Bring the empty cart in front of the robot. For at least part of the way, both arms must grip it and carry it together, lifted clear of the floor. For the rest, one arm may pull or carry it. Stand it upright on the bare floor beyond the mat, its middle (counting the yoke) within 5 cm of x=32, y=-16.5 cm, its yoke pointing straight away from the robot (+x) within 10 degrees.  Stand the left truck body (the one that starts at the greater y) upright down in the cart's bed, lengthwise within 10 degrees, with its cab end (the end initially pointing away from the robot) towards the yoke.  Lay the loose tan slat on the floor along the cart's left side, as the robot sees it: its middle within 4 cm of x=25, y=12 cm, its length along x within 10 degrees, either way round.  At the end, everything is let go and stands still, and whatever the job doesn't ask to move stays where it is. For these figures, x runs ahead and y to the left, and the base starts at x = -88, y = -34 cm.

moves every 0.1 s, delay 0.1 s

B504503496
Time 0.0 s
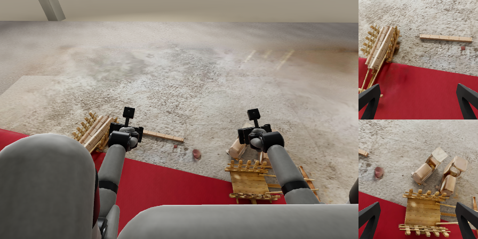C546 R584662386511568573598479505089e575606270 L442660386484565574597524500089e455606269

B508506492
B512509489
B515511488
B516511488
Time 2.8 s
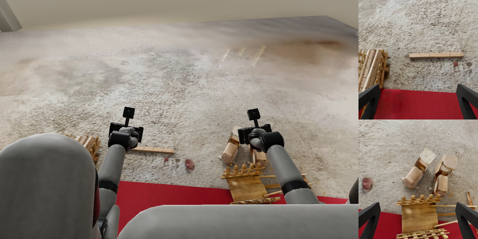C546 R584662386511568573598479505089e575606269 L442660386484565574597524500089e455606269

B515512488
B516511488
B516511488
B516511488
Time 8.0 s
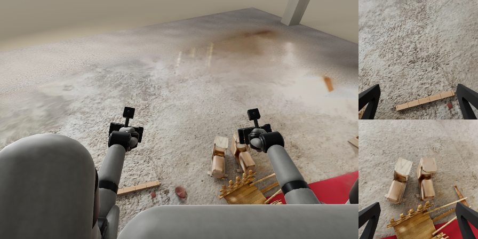C546 R584662386511568573598479505089e575606269 L442660386484565574597524500089e455606269

B516511488
B516511488
B515511488
B515512487
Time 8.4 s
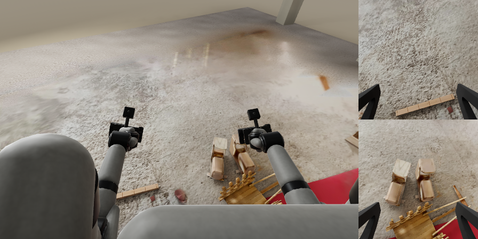C546 R584662386511568573598479505089e575606269 L442660386484565574597524500089e455606269

B515512487
B515512488
B515512488
B515512488
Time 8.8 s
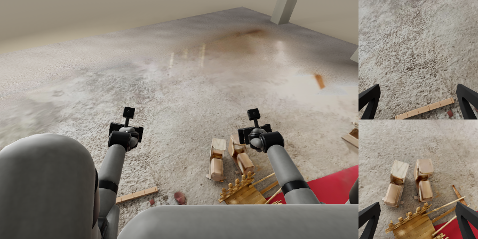C546 R584662386511568573598479505089e575606269 L442660386484565574597524500089e455606269

B515512488
B515512488
B515512488
B515512488
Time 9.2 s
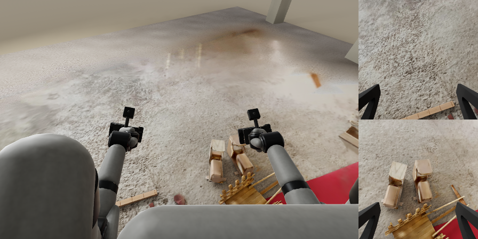C546 R584662386511568573598479505089e575606269 L442660386484565574597524500089e455606269

B515512487
B515512488
B515511488
B515511488
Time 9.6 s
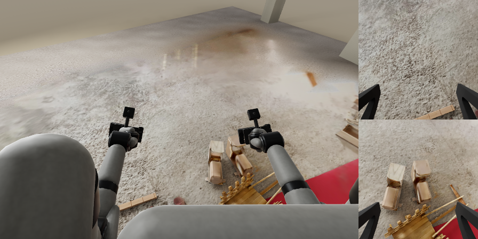C546 R584662386511568573598479505089e575606269 L442660386484565574597524500089e455606269

B515511488
B515511488
B515511487
B515511487
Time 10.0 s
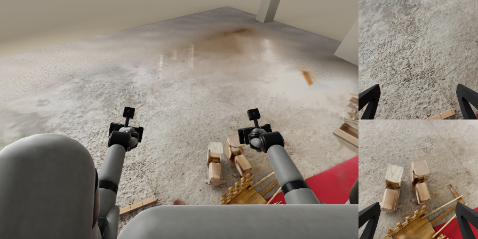C546 R584662386511568573598479505089e575606269 L442660386484565574597524500089e455606269

B516511488
B516511488
B516511488
B516511488
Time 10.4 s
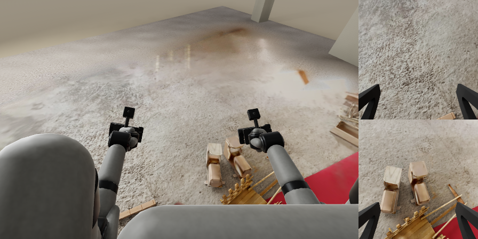C546 R584662386511568573598479505089e575606269 L442660386484565574597524500089e455606269

B516511487
B516511487
B516510488
B516510488
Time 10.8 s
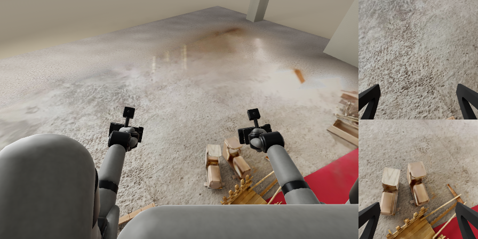C546 R584662386511568573598479505089e575606269 L442660386484565574597524500089e455606269

B516510488
B516510488
B516510488
B517510488
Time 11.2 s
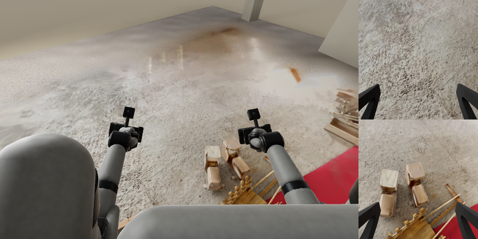C546 R584662386511568573598479505089e575606269 L442660386484565574597524500089e455606269

B517510488
B517510488
B516510488
B512507491
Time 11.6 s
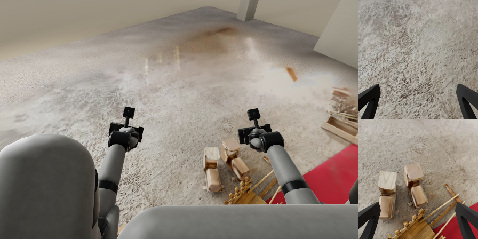C546 R584662386511568573598479505089e575606269 L442660386484565574597524500089e455606268

B508505495
hold
hold
hold
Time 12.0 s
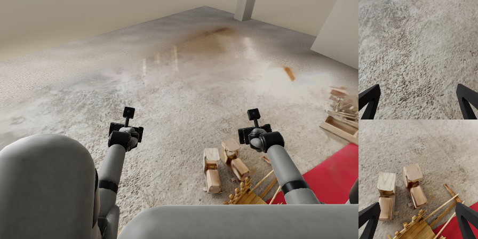C546 R584662386511568573598479505089e575606269 L442660386484565574597524500089e455606269

hold
hold
R509499493500503503469 L497505490498504500481
R518497485500506505469 L493509481496507500481
R532496472498511509481 L487518464492513501490
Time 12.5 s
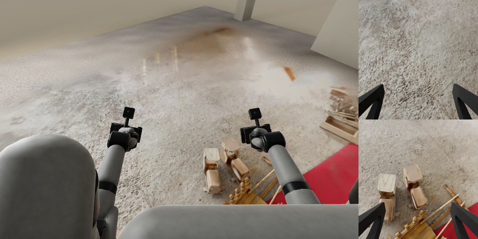C546 R586660385512567573598481502068e575607268 L441660384486566574597525497074e453606267

R539499462497513512500 L484525453489517501500
R543498460498514512500 L480526448488518502500
R540499461498514513500 L480525449488518502500
R536498462498514514500 L483522452489519501500
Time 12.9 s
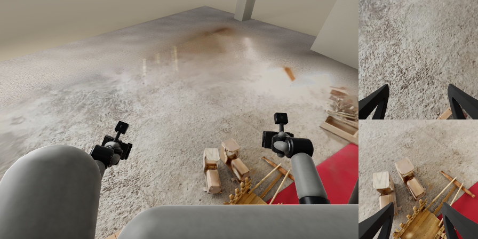C546 R606657370516571569598497481056e576610258 L435669365502577564592523469068e438602254

R537496464498514513500 L483521452489518501500
R533496466499514514500 L483521451489518501500
R535496466499514514500 L484521451488519501500
R535495465499514514500 L484521451488519501500
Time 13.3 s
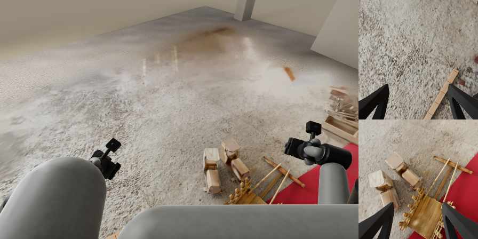C546 R621655357517575564592511462056e575611254 L429676349514584552583519447068e428595246

R535495466499514514500 L482521452489518501500
R536493468500514514500 L479524449488518502500
R536492470500514514500 L479525447488518502500
R535493471500514513500 L481522451489517502500
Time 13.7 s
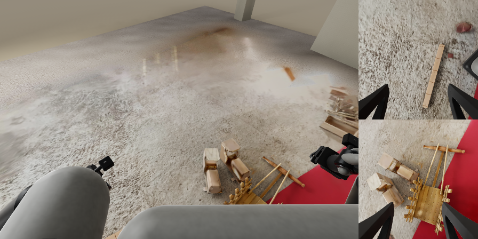C546 R640652339517580558576527441056e576610256 L422684329525591533563510423068e420587242

R532493474500513512500 L483521453489516501500
R524494481501509509500 L488517462491512501500
R518494488501506507500 L490513471493509501500
R508496496501502504500 L496506484496505500500
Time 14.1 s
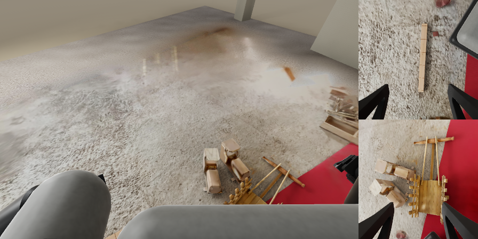C546 R651651330515582555562536431056e579607259 L417690316528594518549502413068e418583242

R503497501 L498503492498502500500
R499499502 L499501498
R499499502 L500501498
R499499502 L499501498
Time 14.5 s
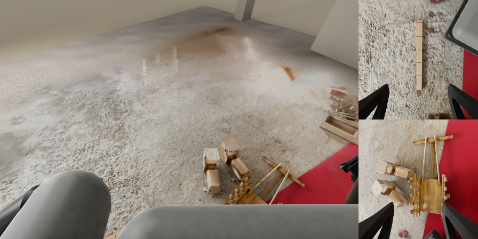C546 R652651329514582555562536430056e580607260 L416691314528594517548501412068e417583242

R499499502 L500501498
hold
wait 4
R499507501e499507501 L500507500e500507500
R499514501e499514501 L500514500e500514500
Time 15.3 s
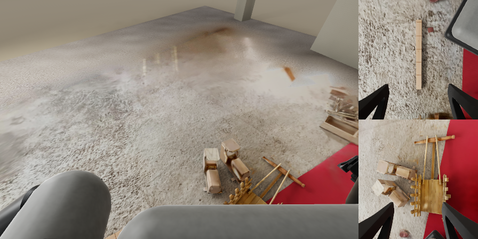C546 R652650330513582556562537431056e580608260 L416691314528595516547501412068e417584242

R500521499e499520500 L500520499e500519500
R500524498e499522499 L500522499e500522500
R500524498e499523499 L500522500e500522500
R500524498e499523500 L500522500e500522500
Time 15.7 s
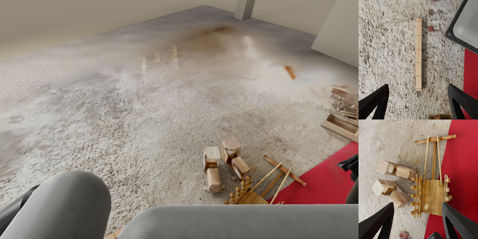C546 R651650330513581557562538431056e580607260 L416691314528595516547501412068e417583242

R501524498e499523500 L501522500e500523500
R500524498e499523500 L500522500e500522500
R500524498e499523499 L501523500e500523500
R500524498e499523499 L501523500e500523500
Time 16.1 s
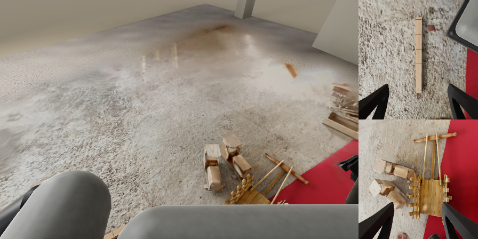C546 R651650330513581557562538431056e580606260 L416691314529595516547501412068e417583242

R501524498e499523500 L501522500e500522500
R501524498e499523500 L500522500e500522500
R500524498e499523499 L500522501e500522500
R500524498e499523499 L501522500e500522500
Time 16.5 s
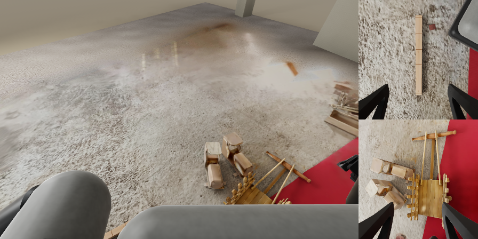C546 R651650330513581557562538431056e580606260 L416691314528595516547501412068e417583242

R501524497e499523500 L501522500e500522500
R501524498e499523500 L500522500e500522500
R500524498e499523499 L500522501e500522500
R500524498e499523499 L501522501e500522500
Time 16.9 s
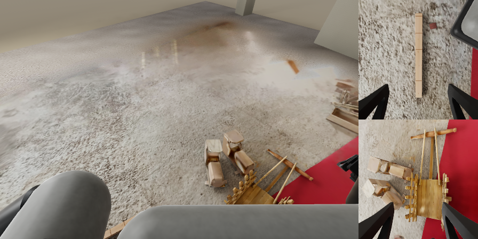C546 R651650330513581557562538432056e580606260 L416691314528595516547501412068e417583242

R501524497e499523500 L500522500e500522500
R501524498e499523500 L501522500e500522500
R501524498e499523500 L501522500e500522500
R500524498e499523499 L500522500e500522500
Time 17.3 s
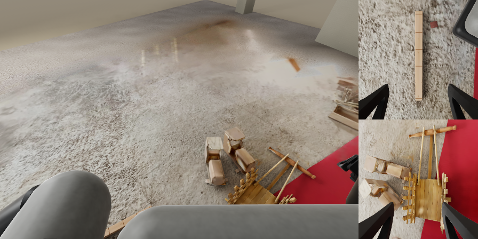C546 R651650330513581557562538432056e580607260 L416691314529595516547501412068e417583242

R500524498e499523499 L501522501e500522500
R501524498e499523500 L500522501e500522500
R501523498e499523500 L501522500e500522500
R501524497e499523499 L501522500e500522500
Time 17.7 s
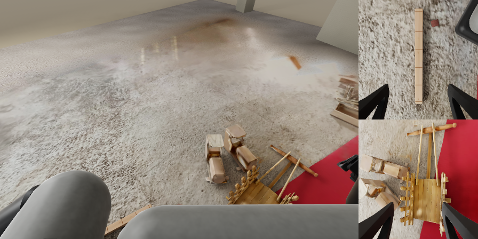C546 R651650330513581557562538432056e580606260 L416691314529595516547501412068e417583242

R501524498e499523499 L500522501e500522500
R501524497e499523500 L500522501e500522500
R501524497e499523499 L501522500e500522500
R501524498e499523499 L501522500e500522500
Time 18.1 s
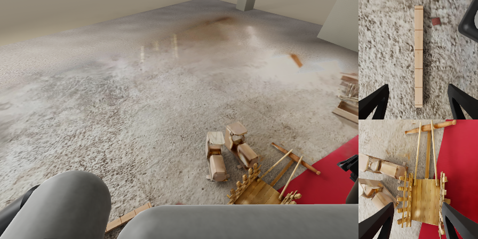C546 R651650330513581557562538432056e580607260 L416691314529595516547501412068e417583242

R501524498e499523500 L501522500e500522500
R501524498e499523500 L500522500e500522500
R501524497e499523499 L500522501e500522500
R501524498e499523499 L500522501e500522500
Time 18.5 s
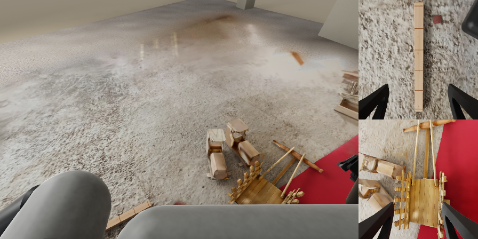C546 R651650330513581557562538432056e580607260 L416691314529595516547501412068e417583242

R501524497e499523500 L501522500e500522500
R501524498e499523500 L501522500e500522500
R501524498e499523499 L501522500e500522500
R501524498e499523499 L501522500e500522500
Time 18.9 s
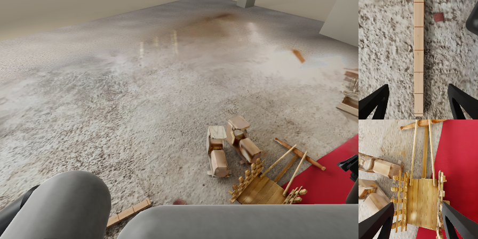C546 R651650330513581557562538432056e580607260 L416691314528595516547501412068e417583242

R501524498e499523500 L501522501e500522500
R501524497e499523500 L501522501e500522500
R501524497e499523499 L501522500e500522500
R501523498e499523499 L501522500e500522500
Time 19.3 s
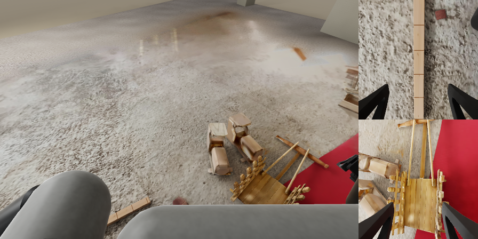C546 R651650330513581557562538432056e580607260 L416691314528595516547501412068e417583242

R501524498e499523500 L501522501e500522500
R501524498e499523500 L501522501e500522500
R501524497e499523499 L500522501e500522500
R501524498e499523499 L501522500e500522500
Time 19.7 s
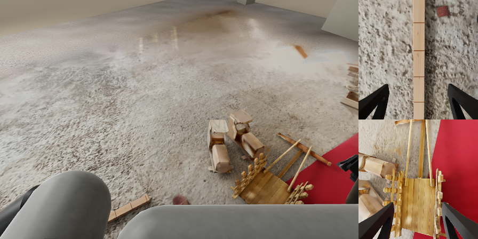C546 R651650330513581557562538432056e580607260 L416691314528595516547501412068e417583242

R501524497e499523500 L501522500e500522500
R501523498e499523500 L501522500e500522500
R501524498e499523500 L501522501e500522500
R501524498e499523499 L501522501e500522500
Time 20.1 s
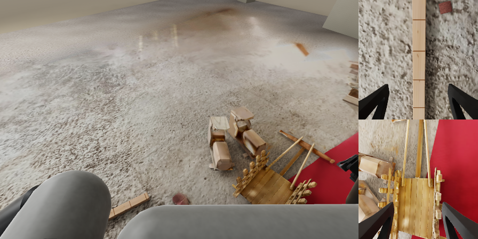C546 R651650331513581557562538432056e580606260 L416691314528595516547501412068e417583242

R501523497e499523499 L501522500e500522500
R501524497e499523499 L501522500e500522500
R501524497e499523500 L500521501e500522500
R502523498e499523500 L501522501e500522500
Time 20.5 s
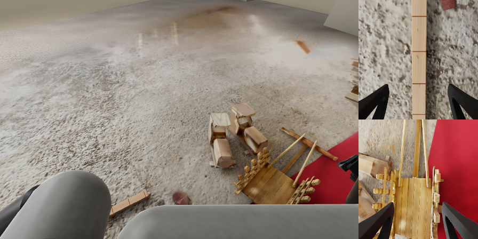C546 R651650331513581557562538432056e580606260 L416691314528595516547501412068e417583242

R501523498e499523500 L501522500e500522500
R501518498e499517499 L501516501e500516500
R501512497e499511499 L501510500e500510500
R502507497e499506500 L500505500e500505500
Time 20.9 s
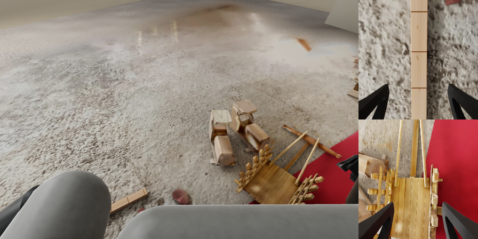C546 R651650330512581557562538431056e580606260 L415692313528595515547500412068e418583242

R501505498e499506500 L501503501e499504500
R501506498e499506500 L502503502e499505500
R501506498e500507500 L502503502e499505500
R502506498e500507499 L502504501e499505500
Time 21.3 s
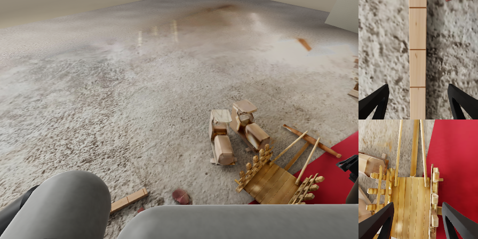C546 R651650331512581557562539432056e580606260 L415692313528595515547500412068e418583242

R502506497e499506499 L502503502e499504500
R502505497e499506500 L502503502e499504500
R502505498e499507500 L501503502e499504500
R502506498e499507500 L502504502e499505500
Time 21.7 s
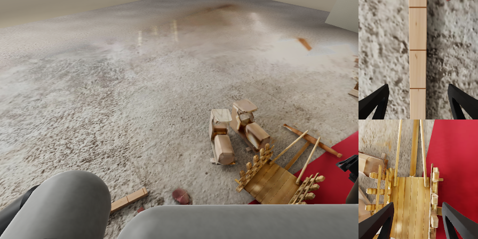C546 R651650331512581557562539432056e580606260 L415692313528595515547500412068e418583242

R502505497e499505499 L502503502e499504500
R502504497e499506499 L502503502e499504500
R502505497e499506500 L501503502e499504500
R502506498e500507500 L501503502e498505500
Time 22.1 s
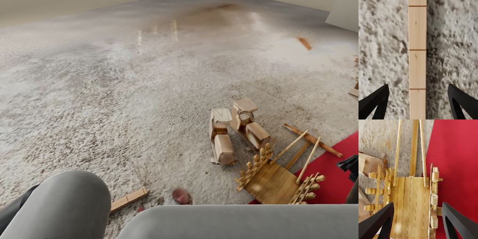C546 R651650331512581557562539432057e580607260 L415692312528595515547500412068e418583242

R502505498e499506500 L502503502e499504500
R502503497e499504499 L502501502e499503500
R502502497e499503499 L501500502e499502500
R502502498e499503500 L502500502e499502500
R502502498e499503500 L502500502e499501500
R501502498 L502500502
R501502498
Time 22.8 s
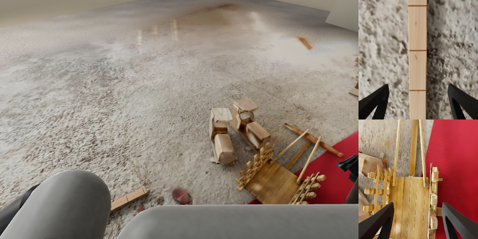C546 R651650331512581557562539432057e580607260 L416692313528595515547500412068e418583242

R501501499
hold
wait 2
R501508500e500508500 L500508500e500508500
R501515500e500515500 L500515500e500515500
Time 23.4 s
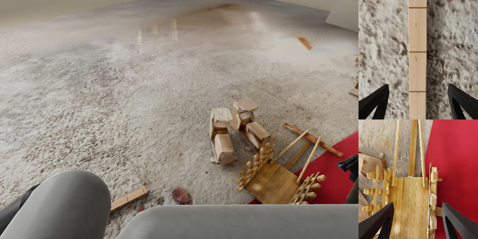C546 R651650330512581557562538432057e580607260 L416692313529595515547500412068e418584242

R500521500e500521500 L500520500e500520500
R500523499e499522500 L499522500e500522501
R500523500e500522500 L499523500e500522501
R500522500e500522500 L499523499e500522500
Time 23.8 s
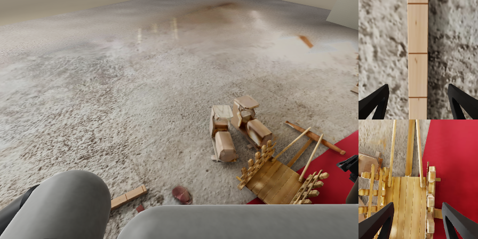C546 R651650330513582556562538431057e580607260 L416692313529595515547500412068e418583242

R500522501e500523500 L500523499e500523500
R500523500e500523500 L499523499e500523500
R500523500e500523500 L498523500e500523500
R500522500e500522500 L499523500e500522501
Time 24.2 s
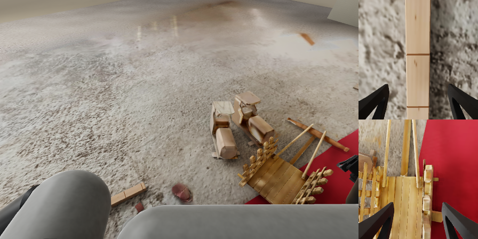C546 R651650330513582556562538431057e580606260 L416692313529595515547500412068e418583242

R500516501e500516500 L499517499e500516500
R500510501e500510500 L499511499e500510500
R500506501e500506500 L499506500e500506500
R500505500e500506500 L498504500e499505500
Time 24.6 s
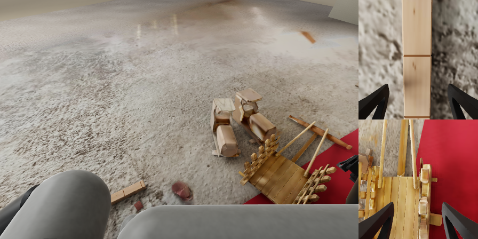C546 R651650330513581557562538431057e580607260 L416692313529595515547500412068e418583242

R500506499e500507500 L499504500e499505500
R499506500e500506500 L500506500e500506500
R500505500e500505500 L499505499e500505500
R499505500e500505500 L499505499e500505500
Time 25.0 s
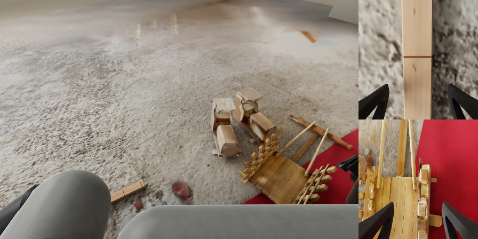C546 R651650330513581556562538431057e580607260 L416692313529595515547500412068e418583242

R499505500e500506500 L497505499e499505500
R500506499e500507500 L497505500e499505500
R499506500e500507500 L499506499e499506500
R499505500e500505500 L499505500e500505500
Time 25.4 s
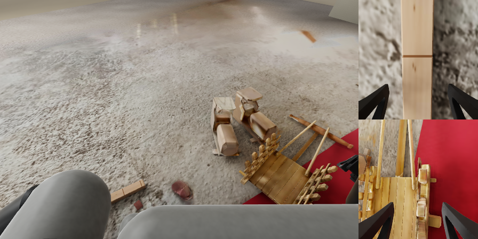C546 R652650330513581556562537431057e580606260 L416692313529595515547500412068e418583242

R499505500e500505500 L499505500e499505500
R499505500e500506500 L498504500e499505500
R499506499e500507500 L499504500e498505500
R499507500e500507500 L500506500e499506500
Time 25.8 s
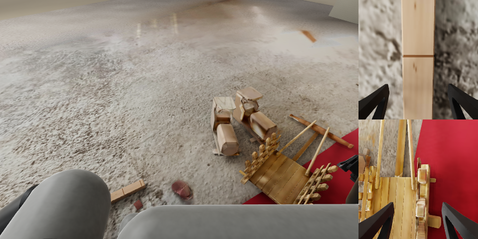C546 R652650330513581556562537431057e580606260 L416692313529594515547500412068e418583242

R499505501e500506500 L499506499e500505500
R499505500e500506500 L498504500e499504500
R499504500e500505500 L498503500e499503500
R499504501e500504500 L499504499e499503500
